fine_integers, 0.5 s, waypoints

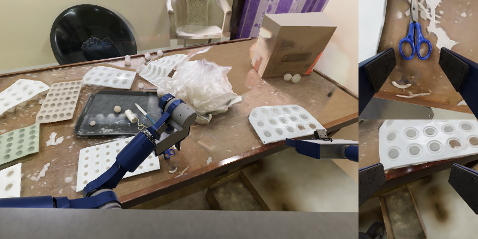R 478 -458 109, 67 2 -75, 3 -100 0, 86. L 476 40 28, 7 1 -100, 62 -78 3, 63. Base. Camera 116 0 657, 65 1 -76, 1 -100 0
47751,-45799,10949,-29236,-361,-11138,8600,47550,4010,2808,29559,10279,1099,6300,0,0,0

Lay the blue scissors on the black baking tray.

47749,-45801,10948,-29237,-362,-11138,8600,47511,4163,1364,29659,10262,1116,4273,0,0,9
